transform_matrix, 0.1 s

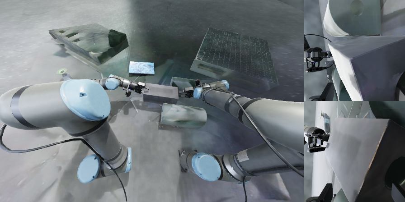R 482 -262 165, 4 89 -45, 12 -45 -89, 87. L 533 14 148, -14 -92 -36, 12 35 -93, 88. Camera 92 -11 775, 47 -2 -88, -1 -100 1
right matrix: 0.993 0.115 0.039 0.482 0.017 -0.448 0.894 -0.262 0.120 -0.887 -0.446 0.165; gripper: 0.087
left matrix: -0.982 0.123 -0.140 0.533 0.174 0.345 -0.922 0.014 -0.065 -0.930 -0.361 0.148; gripper: 0.088

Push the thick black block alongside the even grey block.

right matrix: 0.993 0.080 0.088 0.484 -0.044 -0.439 0.898 -0.254 0.110 -0.895 -0.432 0.142; gripper: 0.088
left matrix: -0.983 0.124 -0.137 0.533 0.172 0.342 -0.924 0.016 -0.068 -0.931 -0.358 0.142; gripper: 0.087
